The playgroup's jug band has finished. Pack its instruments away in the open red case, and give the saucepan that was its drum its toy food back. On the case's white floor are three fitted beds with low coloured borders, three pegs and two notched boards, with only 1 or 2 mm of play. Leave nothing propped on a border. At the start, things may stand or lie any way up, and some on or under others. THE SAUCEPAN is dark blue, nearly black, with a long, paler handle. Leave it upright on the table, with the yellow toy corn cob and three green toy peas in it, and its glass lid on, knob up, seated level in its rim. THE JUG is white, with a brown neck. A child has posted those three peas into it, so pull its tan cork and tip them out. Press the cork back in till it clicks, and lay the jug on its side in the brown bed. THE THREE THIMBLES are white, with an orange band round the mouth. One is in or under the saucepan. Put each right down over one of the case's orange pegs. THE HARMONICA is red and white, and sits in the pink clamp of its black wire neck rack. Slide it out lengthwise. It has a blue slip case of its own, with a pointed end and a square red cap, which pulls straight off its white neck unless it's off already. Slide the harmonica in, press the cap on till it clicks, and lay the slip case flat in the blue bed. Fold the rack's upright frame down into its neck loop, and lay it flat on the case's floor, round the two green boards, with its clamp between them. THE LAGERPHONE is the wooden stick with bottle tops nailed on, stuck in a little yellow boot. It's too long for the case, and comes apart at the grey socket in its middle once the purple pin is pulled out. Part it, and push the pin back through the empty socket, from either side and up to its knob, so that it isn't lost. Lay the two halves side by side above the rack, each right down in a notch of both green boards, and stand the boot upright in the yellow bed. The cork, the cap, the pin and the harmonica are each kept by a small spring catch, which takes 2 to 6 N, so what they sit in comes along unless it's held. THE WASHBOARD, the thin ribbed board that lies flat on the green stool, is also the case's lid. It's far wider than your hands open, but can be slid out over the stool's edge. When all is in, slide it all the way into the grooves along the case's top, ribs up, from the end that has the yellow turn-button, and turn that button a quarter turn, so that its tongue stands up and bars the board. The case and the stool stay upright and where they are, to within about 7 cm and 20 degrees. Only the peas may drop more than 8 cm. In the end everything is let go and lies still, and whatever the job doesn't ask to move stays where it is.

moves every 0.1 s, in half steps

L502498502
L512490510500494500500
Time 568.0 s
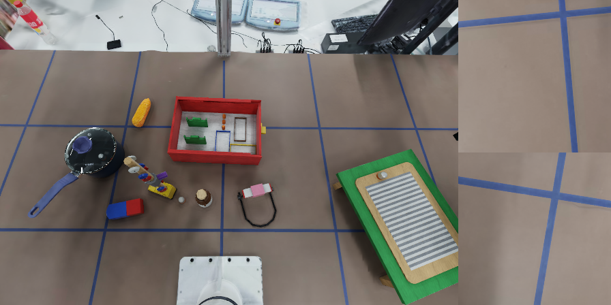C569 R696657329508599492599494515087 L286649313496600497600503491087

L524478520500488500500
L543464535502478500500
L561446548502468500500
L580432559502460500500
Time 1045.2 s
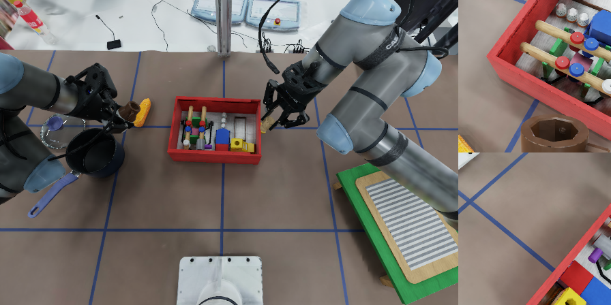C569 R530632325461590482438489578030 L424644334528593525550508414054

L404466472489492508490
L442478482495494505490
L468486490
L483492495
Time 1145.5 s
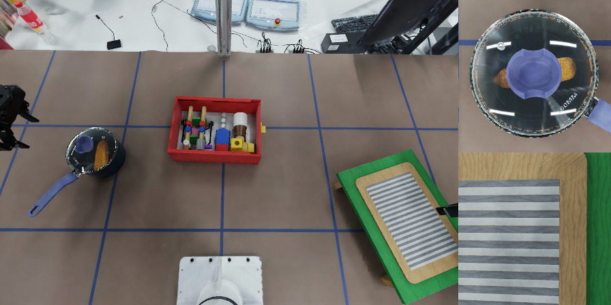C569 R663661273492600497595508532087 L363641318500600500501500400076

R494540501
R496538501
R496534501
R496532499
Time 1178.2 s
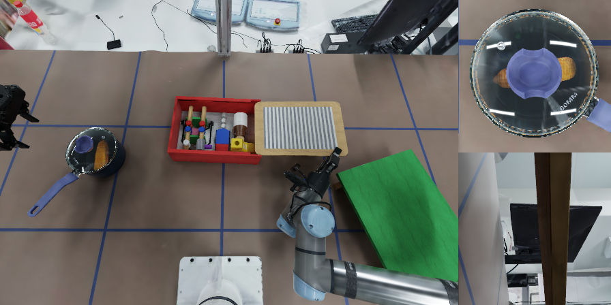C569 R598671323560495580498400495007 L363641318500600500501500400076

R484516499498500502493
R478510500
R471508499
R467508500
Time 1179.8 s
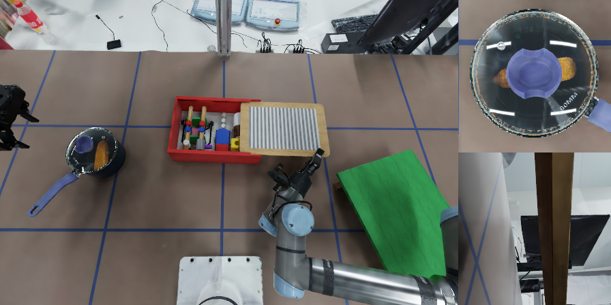C569 R585675324561499580504400495007 L363641318500600500501500400076

R480504500
R482504499
R484504499
R484504499500500502493
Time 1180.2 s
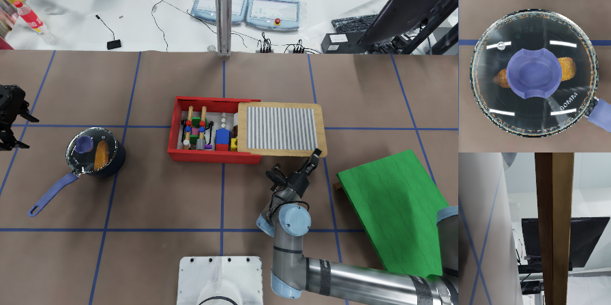C569 R583676324560499580504400495007 L363641318500600500501500400076

R486504499
R487504498
R489504498
R490504500
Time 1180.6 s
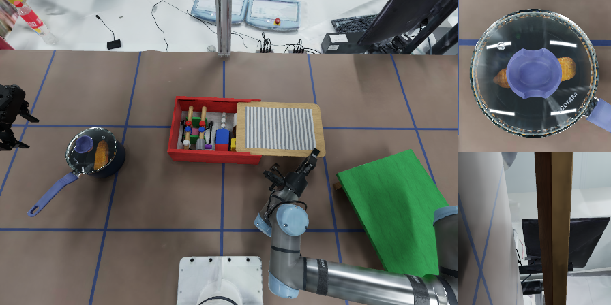C569 R581676324560499580505400495007 L363641318500600500501500400076

R490504500
R490502500
R490502500
R489502498
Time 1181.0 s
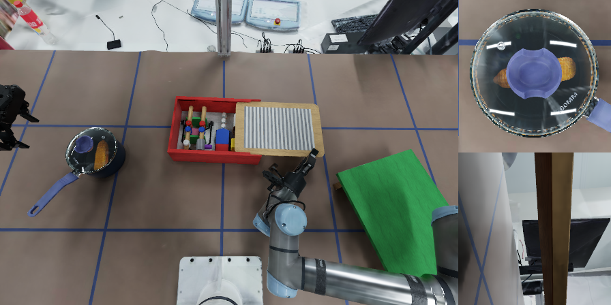C569 R580676324560499580505400495007 L363641318500600500501500400076

R489502498498498502493
R489502498
R489504498
R490502500
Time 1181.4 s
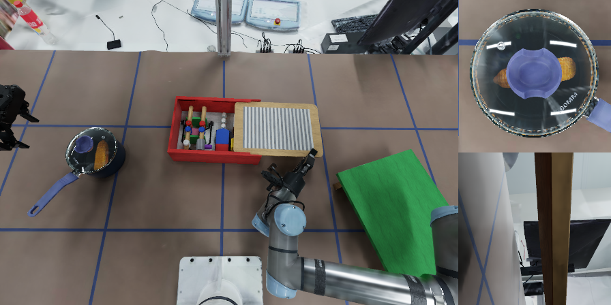C569 R579676324560500580506400495007 L363641318500600500501500400076

R492502499
R494502499
R494502499
R496502499
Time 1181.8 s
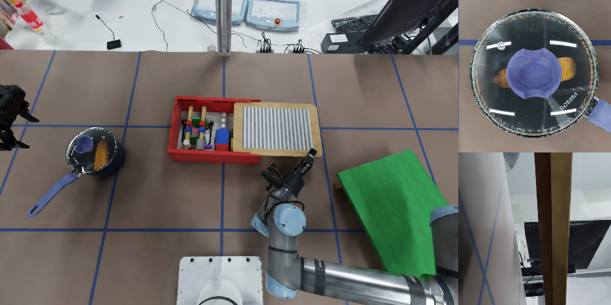C569 R579676324560500580506400496007 L363641318500600500501500400076

hold
hold
hold
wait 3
R502500500500502500514
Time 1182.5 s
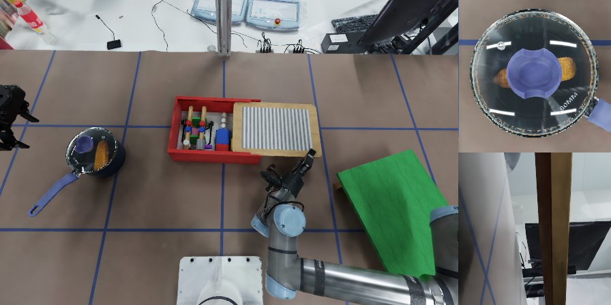C569 R578676324560500580506400496007 L363641318500600500501500400076

R502500500500502500514
R502500500500502500514
R502500500502500500514
R502498489502500500510
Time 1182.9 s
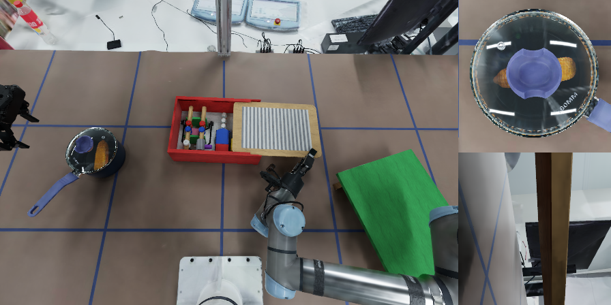C569 R578677323560500580506400496020 L363641318500600500501500400076

R501498482
R499500474
R499500470
R497500470
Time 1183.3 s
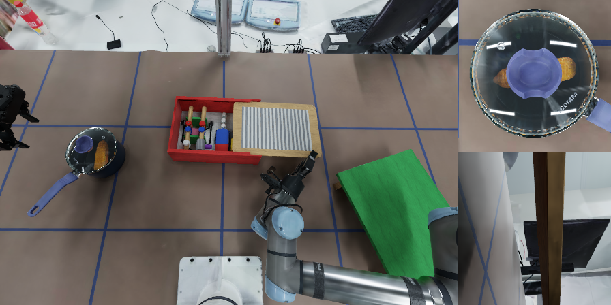C569 R579676321560499580506400495020 L363641318500600500501500400076

R499500472
R500500476
R500500478
R498500480
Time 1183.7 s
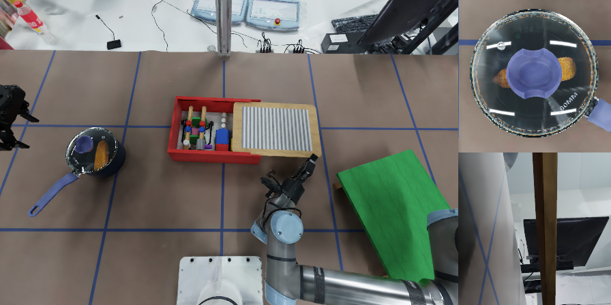C569 R578676318560499580506400495020 L363641318500600500501500400076

R498500480
R499500482
R499500482
R499500484
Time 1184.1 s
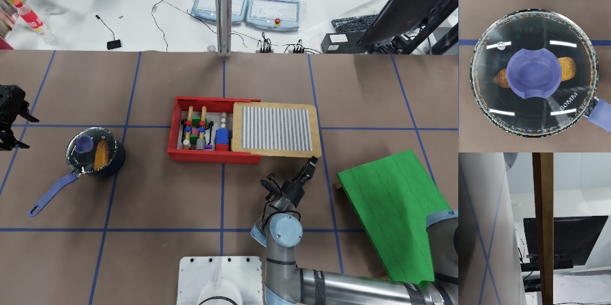C569 R578676316560499580506400495020 L363641318500600500501500400076

R500502486
R500502488
R500502488
R500500490
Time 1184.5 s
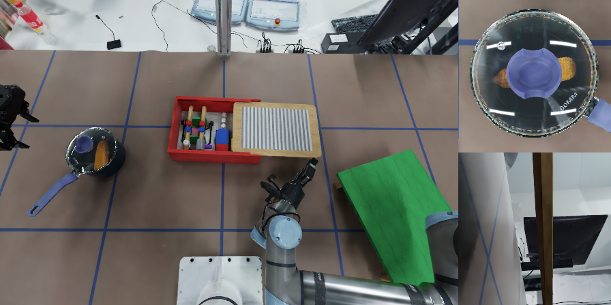C569 R578676315560499580506400495020 L363641318500600500501500400076

R500500490
R500500490
R500500490
R500500490
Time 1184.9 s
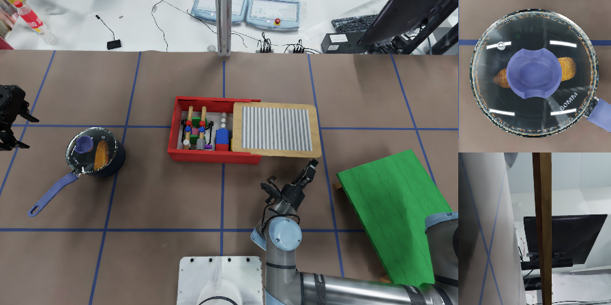C569 R578676313560499580506400495020 L363641318500600500501500400076

R500500490
R500500490
R500500490
R500500490
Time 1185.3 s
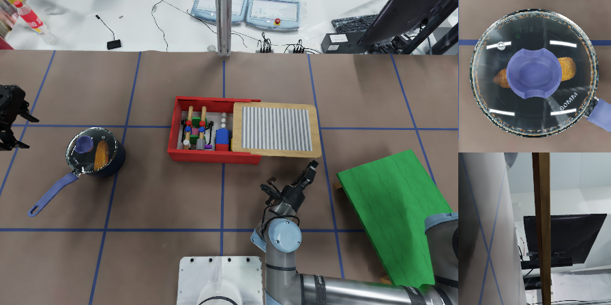C569 R578676312560499580506400495020 L363641318500600500501500400076

R501500492
R501502494
R501502496
hold
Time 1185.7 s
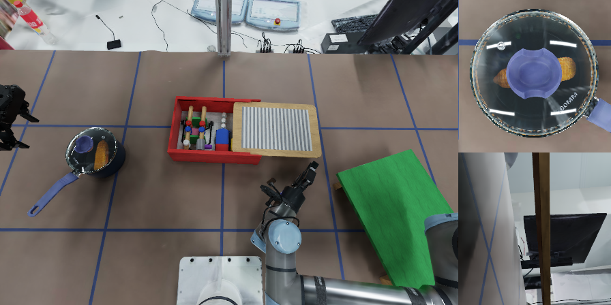C569 R578676312560499580506400495020 L363641318500600500501500400076

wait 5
R498490502501504504500
R500466502503512516500
R502430502506526533500
R506390501510540555500
R509356494511554575500
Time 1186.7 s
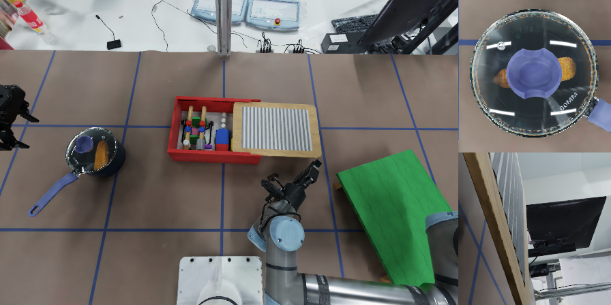C569 R578672311565504576514401493020 L363641318500600500501500400076

R509332484512564591500
R509320472510568602500
R505320459507568608500
R501328449505564607500
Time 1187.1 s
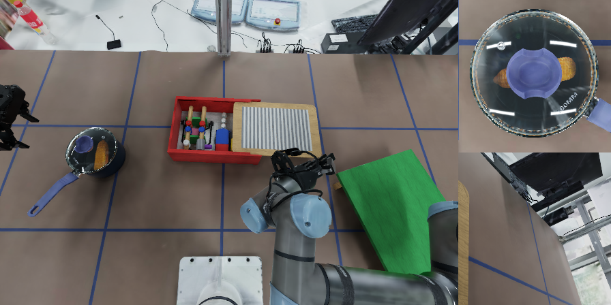C569 R580652309577528558546413480020 L363641318500600500501500400076

R496344444502556601500
R494368446499544587500
R494400456499532565500
R495434470499520543500
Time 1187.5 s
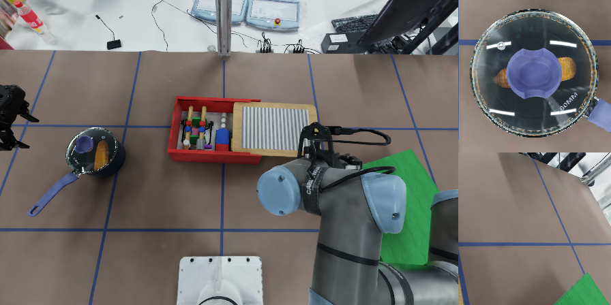C569 R579633302569560540572439466020 L363641318500600500501500400076

R497460482498512525500
R499478492500506512500
R500488498499502506500
R500494500
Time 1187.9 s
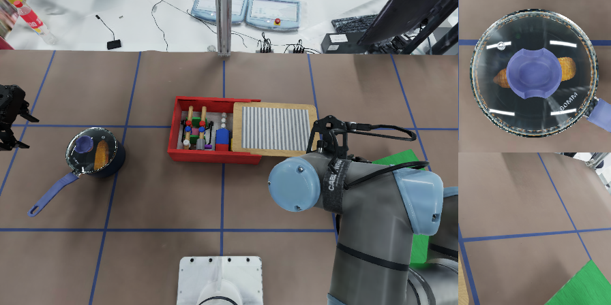C569 R579629300566565538575445463020 L363641318500600500501500400076

hold
hold
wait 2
R500504502
R499514504496504503500
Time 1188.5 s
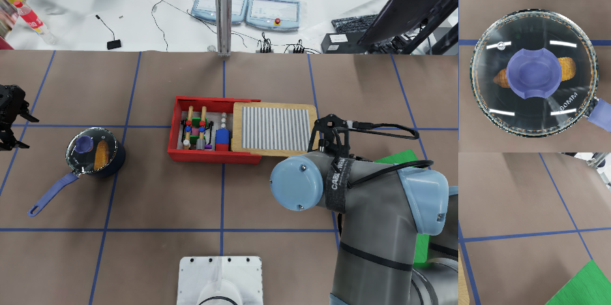C569 R579629301565566538576446463020 L363641318500600500501500400076

R495530509493506507500
R493550518486510515500
R488570526481512520500
R484588537476512527500
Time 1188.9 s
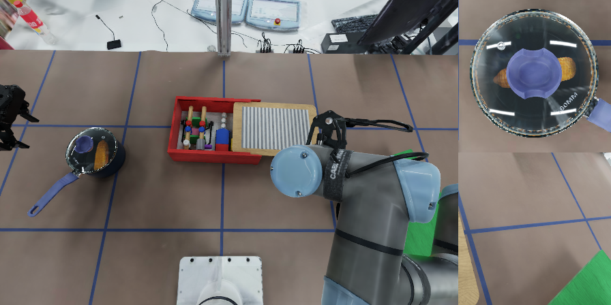C569 R578634302563571532577448463020 L363641318500600500501500400076

R482602550471512534500
R479610563469510542500
R477614577468508548500
R478612591467504555500
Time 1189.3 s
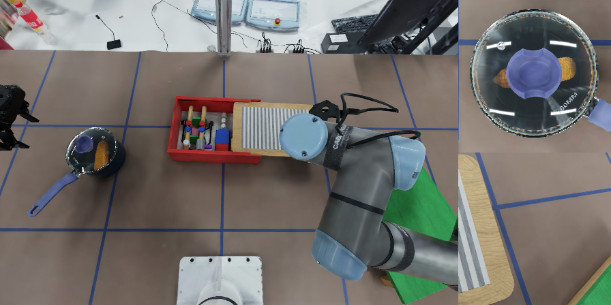C569 R576645308554582521582455465020 L363641318500600500501500400076

R482606603468498559500
R487594612470494562500
R496578616473488566500
R507562617477482565500
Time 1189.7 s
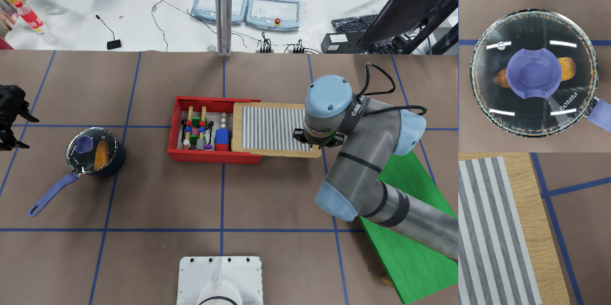C569 R573659322528596509593475471020 L363641318500600500501500400076

R518544613481478566500
R529526607485474564500
R537510595490470561500
R545498583493470554500
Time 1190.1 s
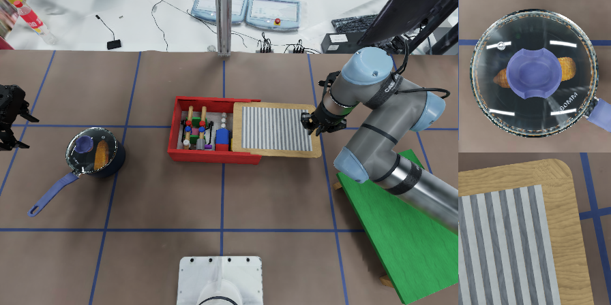C569 R575662335501600503598500482020 L363641318500600500501500400076

R549490569497470549500
R548486554499474541500
R545486539500478533500
R535490526500484524500
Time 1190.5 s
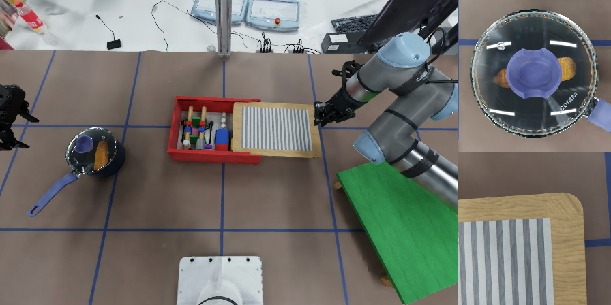C569 R580661343482598502598518493020 L363641318500600500501500400076

R525494516500490514500
R516498507499494508500
R511500502
R506502501
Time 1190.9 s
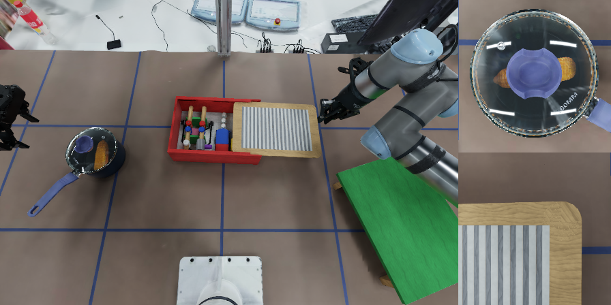C569 R582660344477597501597523497020 L363641318500600500501500400076

R506502499
R504504499
R502504500
hold
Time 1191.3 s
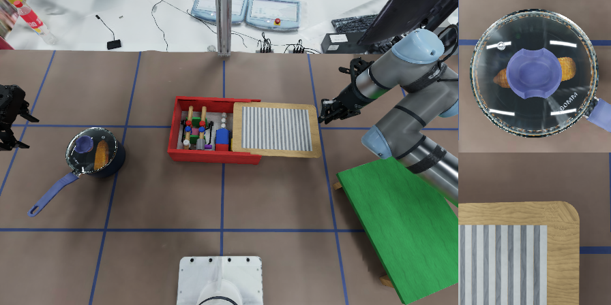C569 R583660344477597501597523497020 L363641318500600500501500400076

hold
hold
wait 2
R494510499500500500540
R490522500500500500540
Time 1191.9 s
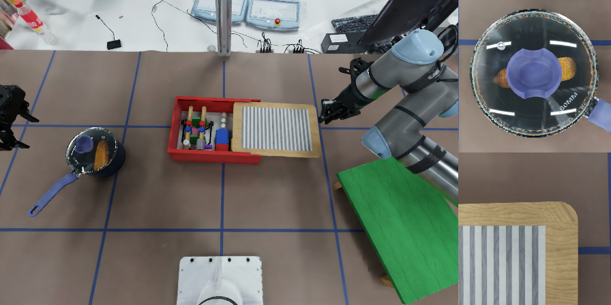C569 R583661344477597501597523497020 L363641318500600500501500400076

R486532499500500500540
R482538501500500500540
R482536501500500500540
R482538501500500500540
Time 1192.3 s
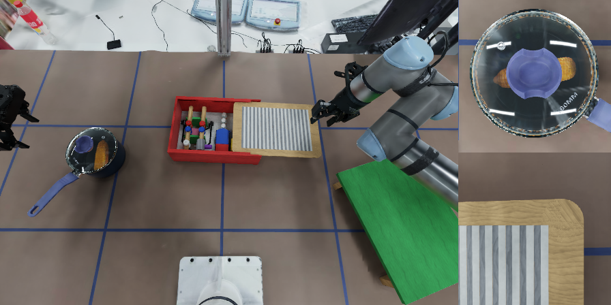C569 R581665344478597501597522496060 L363641318500600500501500400076

R484536501500500500527
R484536501500500500527
R486534500500500500521
R486532500500500500507
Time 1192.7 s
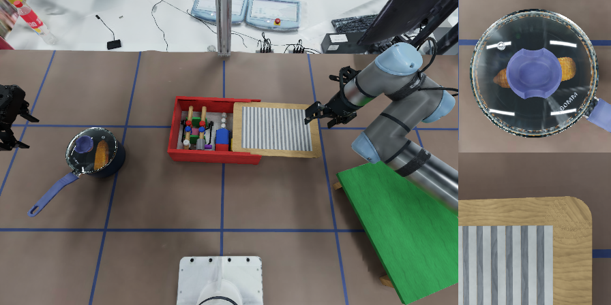C569 R580669344478597501597522496087 L363641318500600500501500400076

R488528500
R490526500
R492524499
R494522499
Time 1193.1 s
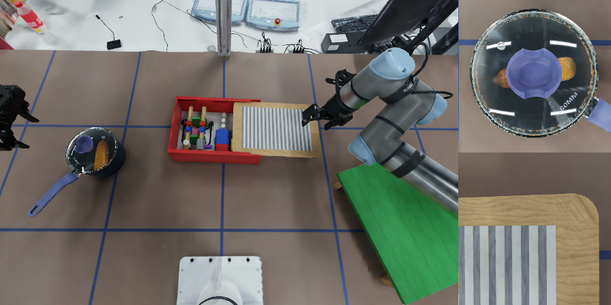C569 R579672344478598501597522496087 L363641318500600500501500400076

R494520499
R494514499
R496514501
R496512501
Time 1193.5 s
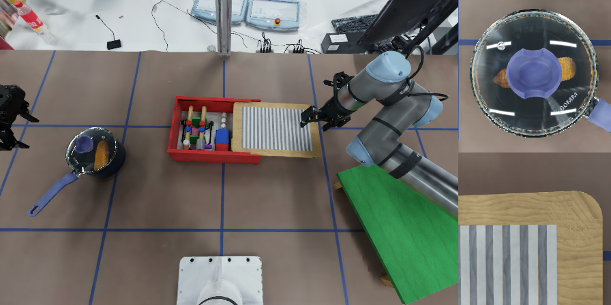C569 R578674344478598501597522496087 L363641318500600500501500400076

R496512501
R496512501
R496512501
R496512501
